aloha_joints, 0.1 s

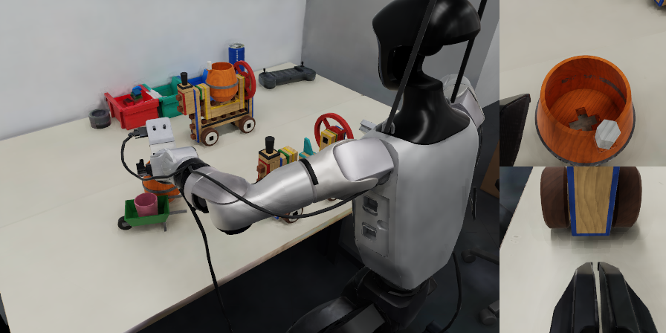R joints -63 -68 120 23 77 -60 55, 216 -127 35, -1 94 -34, 100 1 -1, 3. L joints -42 77 -33 17 -72 24 -21, 402 279 116, 82 -31 -49, -34 -94 2, 81. Camera -325 574 625, 67 -49 -57, -59 -81 0
[-0.736, 1.336, -0.582, 0.303, -1.251, 0.415, -0.361, 0.99, -1.097, -1.189, 2.094, 0.396, 1.349, -1.055, 0.959, 0.04]

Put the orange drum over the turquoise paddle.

[-0.881, 1.181, -0.678, 0.600, -1.065, 0.363, -0.559, 1.00, -1.097, -1.189, 2.094, 0.396, 1.349, -1.055, 0.959, 0.04]
